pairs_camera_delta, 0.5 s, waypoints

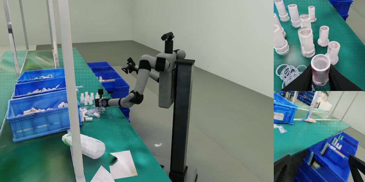R -113 -241 2356, -80 -20 57, 55 -64 54, 90. L -302 96 2046, -15 2 99, 99 -6 16, 23. Base. Camera 833, 0 -94 -34

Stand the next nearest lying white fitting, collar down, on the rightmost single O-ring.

R: position x=-1 y=+1 z=+0 rotation rx=-0.4 ry=-0.1 rz=+0.1 grip=-1 | L: position x=+1 y=+4 z=+0 rotation rx=-0.6 ry=+0.2 rz=+0.3 grip=-23 | base forward=+0 left=+0 turn_left=+0.0
